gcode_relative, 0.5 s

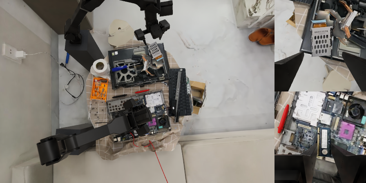R 410 -150 49, 31 17 -94, 49 -87 1, 25. L 474 275 76, 16 -37 -91, -92 -40 0, 86. Camera 394 -145 849, 0 15 -99, 100 2 0

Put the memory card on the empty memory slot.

T1 G91 G1 X0.1 Y0.0 Z-17.7 A0.2 B-0.2 C-0.2 S0.0
